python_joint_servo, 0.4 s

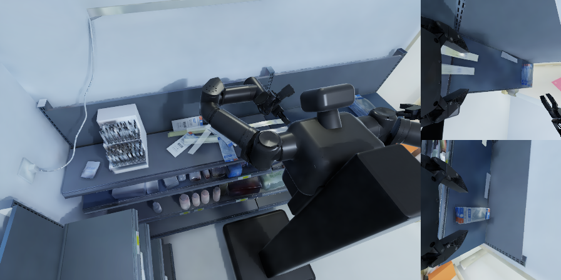R joints 99 -45 -73 -101 -72 -3 33, 249 -681 171, 83 0 -56, 5 -100 7, 103. L joints 83 146 80 -118 87 40 0, 359 -105 121, 6 -65 -76, -99 -10 1, 102. Camera -367 512 1027, 59 -14 -80, -23 -97 0
right.servo_j([1.721, -0.782, -1.280, -1.760, -1.264, -0.057, 0.583])
right.gripper.move(0.103)
left.servo_j([1.443, 2.544, 1.388, -2.056, 1.524, 0.696, -0.001])
left.gripper.move(0.102)

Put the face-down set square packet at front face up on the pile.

left.servo_j([1.361, 2.459, 1.250, -2.129, 1.767, 0.478, 0.268])
left.gripper.move(0.103)
